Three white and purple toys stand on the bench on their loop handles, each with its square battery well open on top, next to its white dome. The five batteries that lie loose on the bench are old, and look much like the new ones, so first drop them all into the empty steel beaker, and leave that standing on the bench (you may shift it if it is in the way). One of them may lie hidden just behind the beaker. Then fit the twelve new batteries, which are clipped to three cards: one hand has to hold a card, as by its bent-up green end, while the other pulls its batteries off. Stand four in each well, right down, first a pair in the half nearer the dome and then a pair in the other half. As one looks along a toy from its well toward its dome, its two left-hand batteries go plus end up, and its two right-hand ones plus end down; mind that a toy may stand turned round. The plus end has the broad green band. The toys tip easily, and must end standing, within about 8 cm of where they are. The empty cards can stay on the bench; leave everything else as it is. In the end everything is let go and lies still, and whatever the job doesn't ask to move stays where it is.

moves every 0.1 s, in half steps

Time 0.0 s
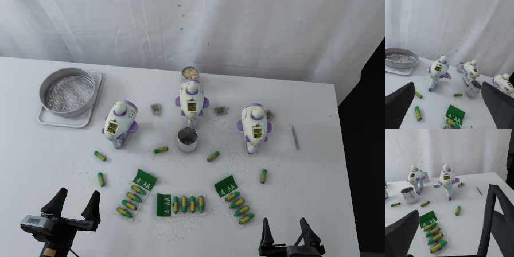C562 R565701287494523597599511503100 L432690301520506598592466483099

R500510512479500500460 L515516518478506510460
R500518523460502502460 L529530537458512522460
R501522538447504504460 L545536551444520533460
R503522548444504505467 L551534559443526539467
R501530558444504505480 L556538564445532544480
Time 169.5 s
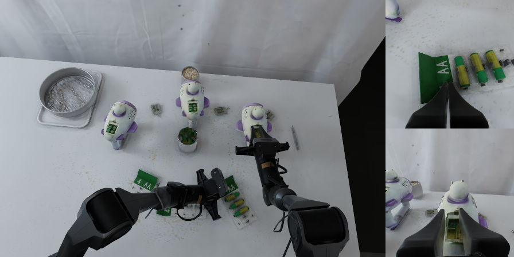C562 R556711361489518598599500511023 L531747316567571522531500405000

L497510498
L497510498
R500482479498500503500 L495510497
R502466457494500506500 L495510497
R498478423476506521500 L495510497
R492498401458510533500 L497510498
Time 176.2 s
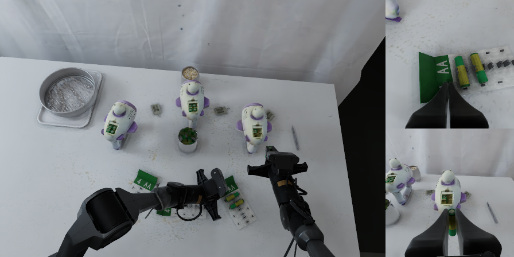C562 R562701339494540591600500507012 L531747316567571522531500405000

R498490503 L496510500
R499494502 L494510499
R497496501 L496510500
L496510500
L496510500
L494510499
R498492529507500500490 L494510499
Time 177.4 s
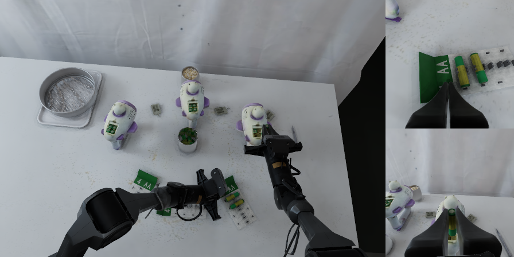C562 R560697356492522597600501508012 L531747316567571522531500405000

R498514547514500499490 L496510500
R501530531507500500490 L496510500
R501532514 L496510500
R501526505 L496510500
R502522501 L496510500
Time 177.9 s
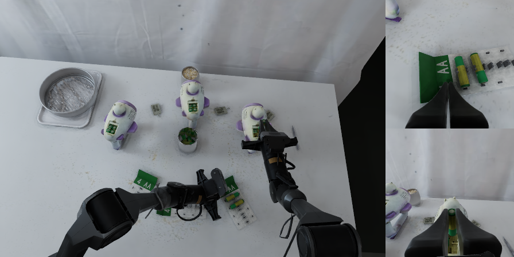C562 R559702361491517598600501509012 L531747316567571522531500405000

R503524499 L494510499
R503528499 L494510499
R504530498 L496510500
R504532498 L496510500
R502534497 L496510500
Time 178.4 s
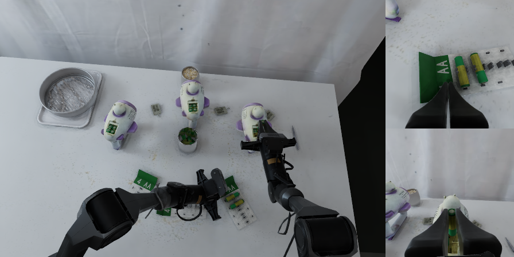C562 R559704362491514599600501509012 L531747316567571522531500405000

R502546497 L496510500
R503558495492500498490 L496510500
R501550494492500498490 L496510500
R502548492488500498490 L496510500
R503548490486500497490 L496510500
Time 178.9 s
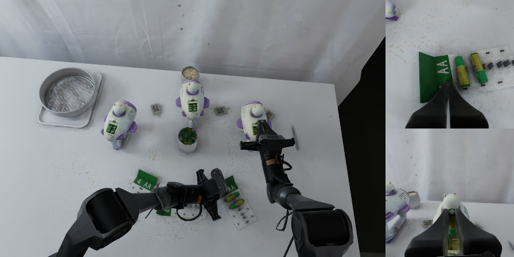C562 R559705363491510599600501509012 L531747316567571522531500405000

R503548490484500496490 L496510500
R503548490484500496490 L496510500
R503548490483500497490 L496510500
R503546490484500496490 L496510500
R503544490486500497490 L496510500
R503540490488502498490 L496510500
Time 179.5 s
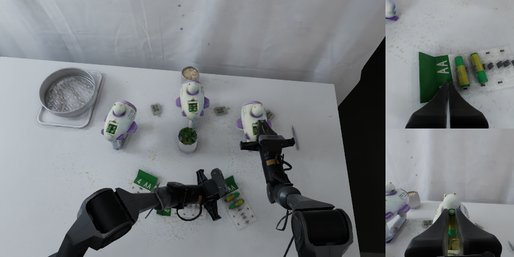C562 R559705363491510599600501509012 L531747316567571522531500405000

R503538490488502498490 L496510500
R503538490486502497490 L496510500
R502536492488500498490 L496510500
R502536492487500499490 L496510500
R502536492487502499490 L496510500
R502536492487502499490 L496510500
R501534494487502499490 L496510500
R501532494488500498490 L496510500
R501532494489500499490 L496510500
R501532494488500500490 L496510500
R501532494488502500490 L496510500
R503532495488502500490 L496510500
R503532495488502500490 L496510500
R501532494488500500490 L496510500
R501532494489500499490 L496510500
R503532495488502500490 L496510500
R501512494488502500490 L496510500
